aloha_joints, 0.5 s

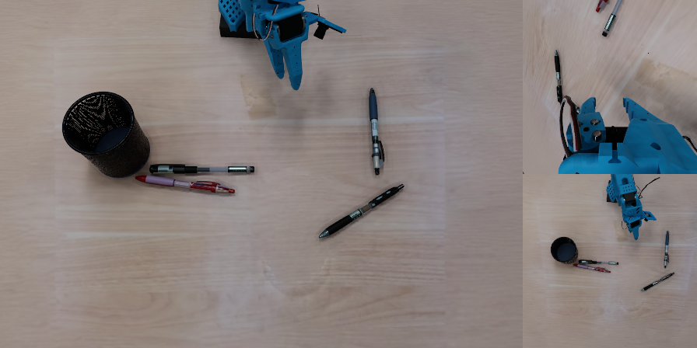R joints -20 -55 58 60 17, 157 60 94, 45 16 -88, -72 -52 -47, 31. Camera 466 47 538, -36 -3 -93, -6 100 0
[-0.355, -0.966, 1.006, 1.044, 0.289, 0.27]

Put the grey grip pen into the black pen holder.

[-0.810, -0.129, 0.382, 1.024, 0.608, 0.26]
